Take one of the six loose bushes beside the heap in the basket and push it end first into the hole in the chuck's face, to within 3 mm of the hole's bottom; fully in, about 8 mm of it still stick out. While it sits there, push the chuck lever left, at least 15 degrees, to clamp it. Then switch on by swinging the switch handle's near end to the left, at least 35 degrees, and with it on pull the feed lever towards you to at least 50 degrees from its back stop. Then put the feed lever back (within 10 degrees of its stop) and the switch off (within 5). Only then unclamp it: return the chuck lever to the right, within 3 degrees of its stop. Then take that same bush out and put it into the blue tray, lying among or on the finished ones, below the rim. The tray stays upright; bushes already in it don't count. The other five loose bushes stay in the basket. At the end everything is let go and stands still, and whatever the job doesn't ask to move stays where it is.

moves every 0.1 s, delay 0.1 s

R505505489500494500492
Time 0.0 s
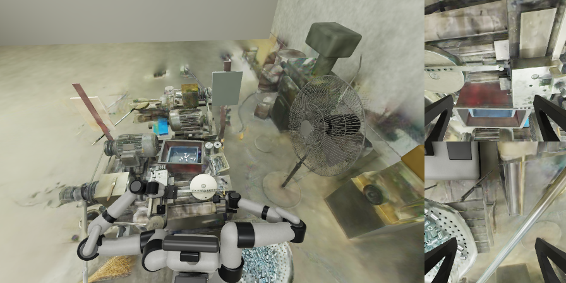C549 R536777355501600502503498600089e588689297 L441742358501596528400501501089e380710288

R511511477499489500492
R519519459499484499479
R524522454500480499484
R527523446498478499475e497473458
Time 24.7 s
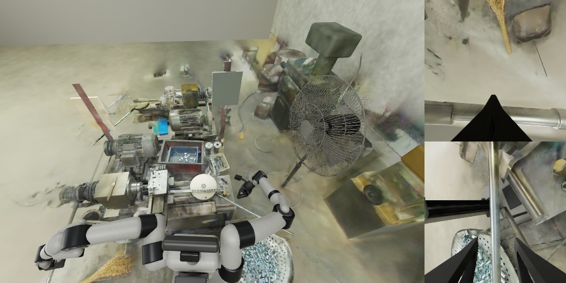C549 R551779370442573465538563567041e582694313 L309775284463593500522509403000e388671287

L502502502
L500500501
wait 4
L512501503500501499500
L523503506
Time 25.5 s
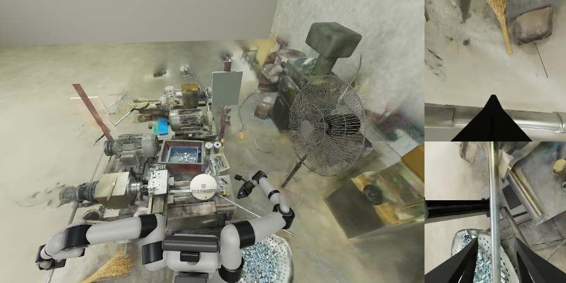C549 R551779370442573465538563567041e582694313 L311776285464593501522509403000e388671287

L538515514504503495500
L542519518507504493500
L548526521508505492500
L551529525508505491500
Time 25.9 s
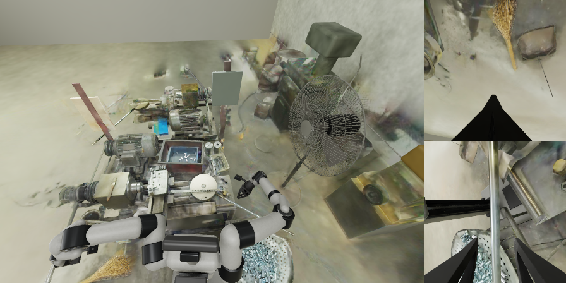C549 R551779370442573465538563567041e582694313 L329785292473596511518516403000e389669286

L548530526508505492500
L548534528508505492500
L545538530507505492500
L542540532505504493500
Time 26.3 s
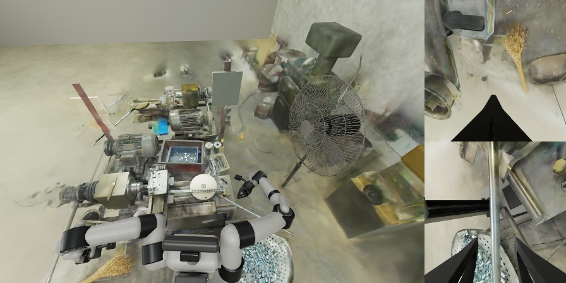C549 R551779370442573465538563567041e582694313 L348798303485596523515525404000e387674286

L536540532504504495500
L532539534504503495500
L525533526502502496500
L521528520501502497500
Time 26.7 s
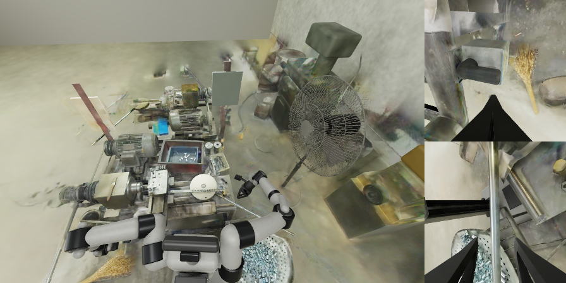C549 R551779370442573465538563567041e582694313 L362813316494595530513530406000e383684288

L511519511
L507513505500501499500
L502507500
L499503499
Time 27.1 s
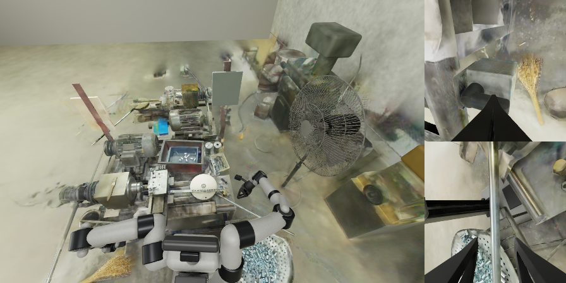C549 R551779370442573465538563567041e582694313 L365818320496595531512531406000e382690289

L499501499
L499500499
hold
R495506496 L497512501
R489513492 L495524502
R483520488499501500495 L494528500
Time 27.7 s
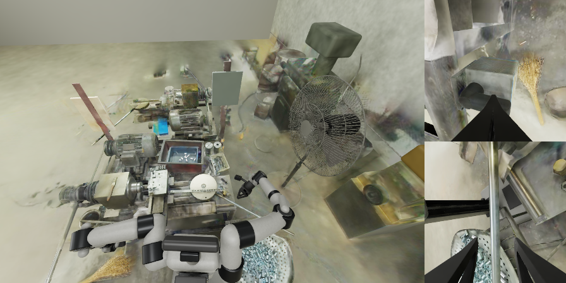C549 R550780370442573465538562568041e582695313 L363822321494595531512532406000e381694290

R481524484 L494526497
R483522484 L486516494
R484518487 L481507492
R489512492 L478502491
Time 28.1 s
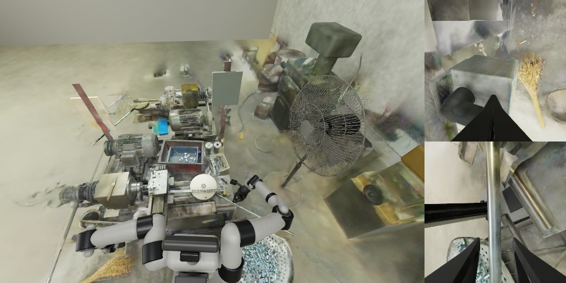C549 R543789365441573465538563568037e582698313 L358829320496595531513531406000e381702291

R492509493 L476501493
R495506495 L481501496
R497503496 L485501497
R498501497500500500474 L494502498
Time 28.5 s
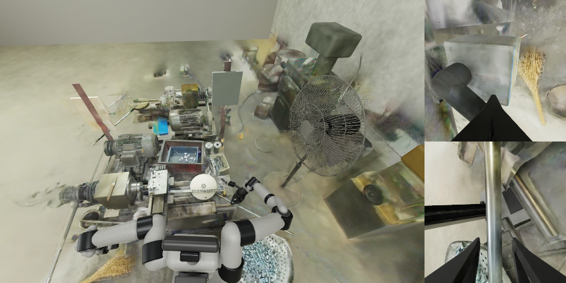C549 R541791364441573465538563568037e582700313 L350829319495595531513532406000e380704291

R499501498500501500474 L498501498
R499501498499501500487 L501501498
R500502498500501500495 L501501498
R500501498500501500495 L501501498
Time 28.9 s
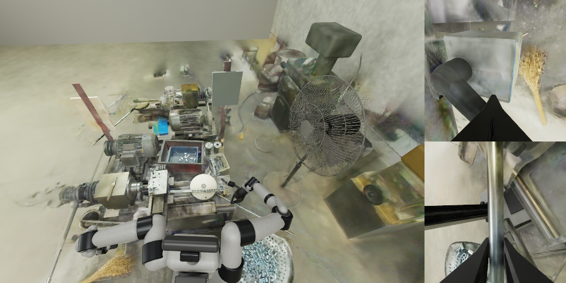C549 R541791364441573465537563568016e582700313 L349829319495595531513532406000e380705291

R500502498500501500494
R500502498499500500504
R499502498
R500502498
R500501498
R500501498
R500501498
R500501498
R500501498
hold
R494501489500506500500 L502491499
R488501479500512500500 L504482497
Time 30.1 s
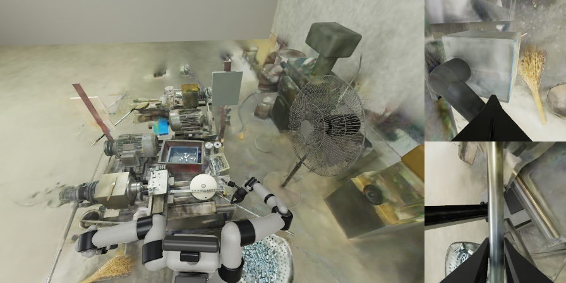C549 R540791364440573468540562567017e583699311 L350829319496595531512531406000e380703291

R480501471499516500500 L495476502
R477501468498518500500 L479471511501499503500
R473502469499519500500 L471480519
R472502470500519501500 L466490524
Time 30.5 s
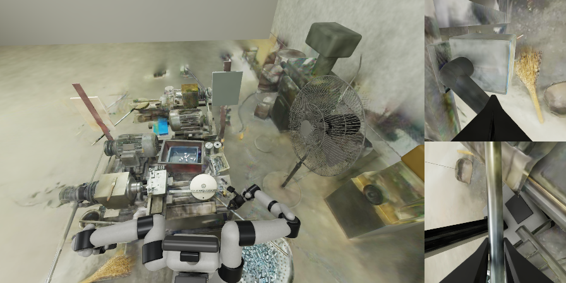C549 R531791352434573483556563554017e587696302 L347821320496596529511529405000e381700291

R470502472500519500500 L467498522
R468503474499520500500 L478506519
R465503477499520500500 L490518508
R464503479500521500500 L496525503
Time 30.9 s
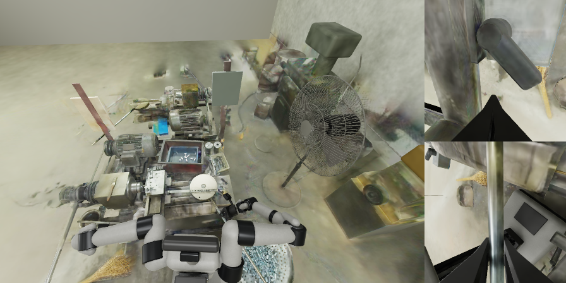C549 R517791342431572502568564536016e589695296 L335822330494595531512532406000e380706293

R466503484500519500500 L502524499
R471503488500517499500 L503518499
R480503492500512499500 L500507500
R486503495500508499500 L497501501
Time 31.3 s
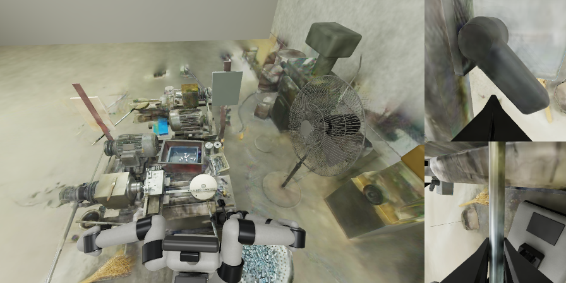C549 R504791338434572520575563520016e590699294 L337829329495595530512531406000e381713293

R491503496499504500500 L497499501
R500500500500500500500 L500500500
R500500500500500500500 L500500500
R502502500 L498499501
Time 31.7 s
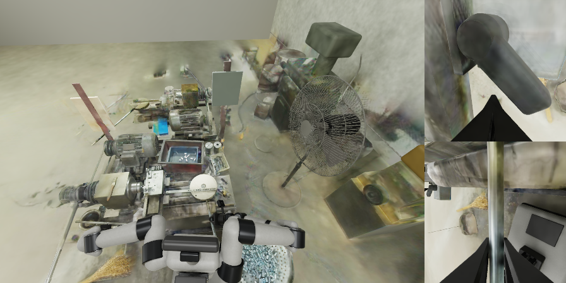C549 R504791338435573521576562519016e590699294 L336829329495595531512531406000e381713293

R503499502 L498499501
R503499501
R511500505499494501500
R520501508499487502500
R532503511499484499500
R538502517501483498500
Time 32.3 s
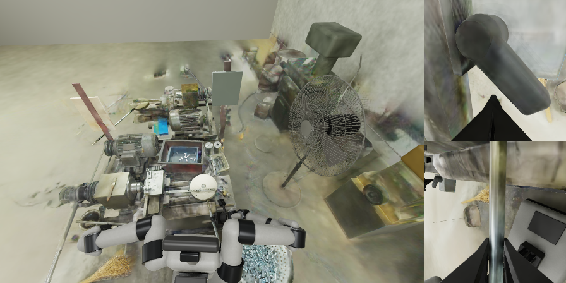C549 R509791339429570509569566528016e590698295 L336829329495595530512531406000e381714293

R538502519502482497500
R537502521502483497500
R534501523502484497500
R532501524502484497500
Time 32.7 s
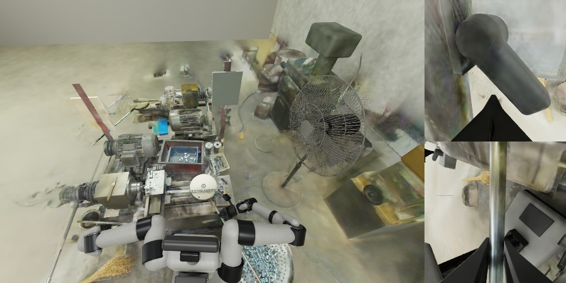C549 R522791345429569492560567544016e589696298 L336829329495595530512531406000e381714293

R530501525502484497500
R529502526502484497500
R527501528503484497500
R526501530503484497500
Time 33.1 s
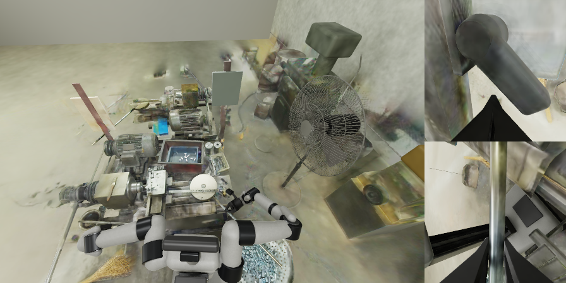C549 R532791353432569476548567557016e587698305 L336829329495595530512531406000e381714293

R524501531502484497500
R523501532502485497500
R517500528503488498500 L506499495
R512500522503491498500 L511499489
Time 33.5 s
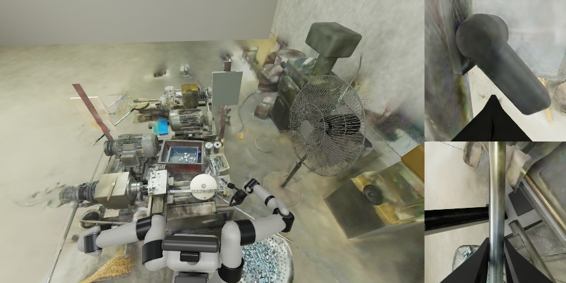C549 R540791362439570462536566565016e583701312 L337830329495595531512531406000e381713292

R508501514503496498500 L516499483
R506501509503499498500 L515498481
R505500507502500498527 L517498484
R505500506502500498527 L516498487
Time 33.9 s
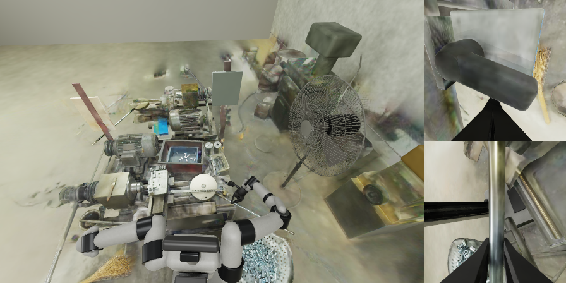C549 R541791365441571461534566567025e581702314 L344830322495595531512531406000e380709292

R510490510502500499517 L513498491
R515480515 L509498495
R522471520 L508500497
R523465524 L505500499
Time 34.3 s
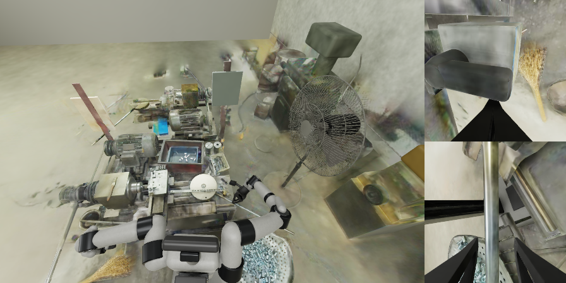C549 R546787368442571461535566567041e581700314 L346829319494595530511530405000e380706291

R518472518 L499494499
R513481512 L494488498
R507490507 L494479499
R504495504 L491473498
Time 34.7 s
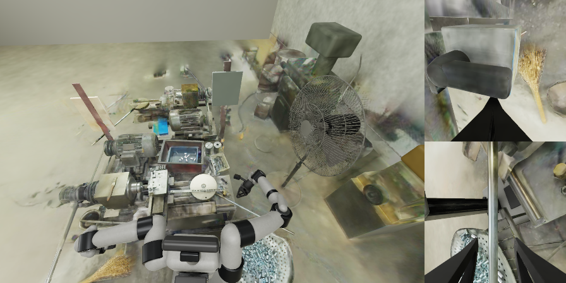C549 R551780372442572461535565568041e581697315 L346826319496595530512530405000e380703291

R501496503 L492475500
R501495503 L494482501
R501496503e497493502 L499492500
R501496503e497493502 L499496499
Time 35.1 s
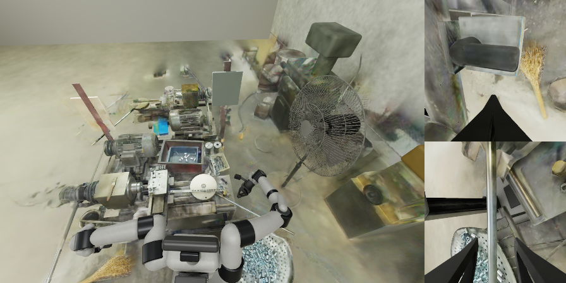C549 R552780372442572462535564568041e581697315 L344820319495595531511531406000e380698291

R501496504 L500498499
R497498502 L500498499
L499498499
L499498499
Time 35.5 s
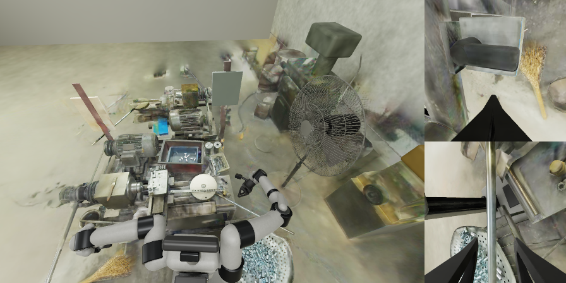C549 R553779372442572462535564568041e580696315 L344820319495595531512531406000e381698291

L499498499
hold
hold
hold
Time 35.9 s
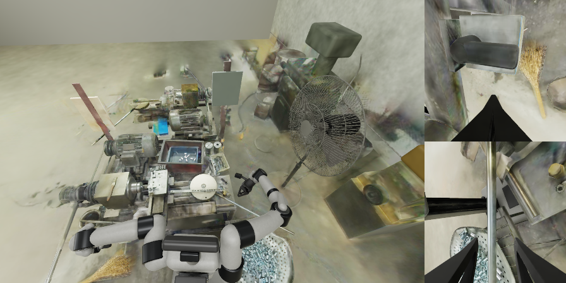C549 R552778373442572463535564568041e580695315 L344819319495595530512531406000e381697291

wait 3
L498488493499499501500
L496477487497499502500
L489459478496498505500
L486447474496497507500
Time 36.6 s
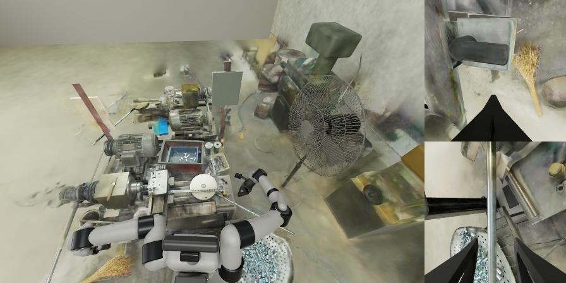C549 R552778373442572462535564568041e580695315 L344811314494596527513528405000e382689290

L482442469494497508500
L478442470494497508500
L471446470494497508500
L468450468493496508500
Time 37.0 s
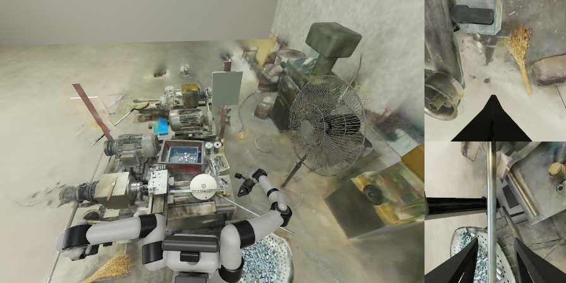C549 R552778373442572462535564568041e580695315 L336789301483597520515522404000e388672288

L461456470492496509500
L453457471492496509500
L450460472491496509500
L451463473491496509500
